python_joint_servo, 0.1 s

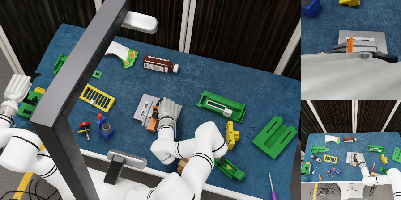R joints 66 -105 11 -87 -14 69 -18, 440 -17 57, 2 70 -71, 100 -1 2, 4, tips -13 87 134, -24 110 133, -27 81 80, -45 84 77, -63 89 72. L joints -4 -67 -3 -93 82 85 14, 328 436 179, 47 -33 -82, 88 10 47, 103, tips 11 42 143, 22 165 138, 30 85 81, 49 88 78, 67 93 74. Camera -295 -242 1502, 47 16 -87, 31 -95 0
right.servo_j([1.157, -1.835, 0.197, -1.520, -0.240, 1.203, -0.305])
right.gripper.move(0.004)
right.move_thumb(-0.013, 0.087, 0.134)
right.move_index(-0.024, 0.110, 0.133)
right.move_middle(-0.027, 0.081, 0.080)
right.move_ring(-0.045, 0.084, 0.077)
right.move_little(-0.063, 0.089, 0.072)
left.servo_j([-0.069, -1.177, -0.054, -1.615, 1.432, 1.483, 0.237])
left.gripper.move(0.103)
left.move_thumb(0.011, 0.042, 0.143)
left.move_index(0.022, 0.165, 0.138)
left.move_middle(0.030, 0.085, 0.081)
left.move_ring(0.049, 0.088, 0.078)
left.move_little(0.067, 0.093, 0.074)

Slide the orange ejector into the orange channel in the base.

right.servo_j([1.151, -1.849, 0.191, -1.501, -0.250, 1.202, -0.299])
right.gripper.move(0.000)
right.move_thumb(-0.013, 0.086, 0.135)
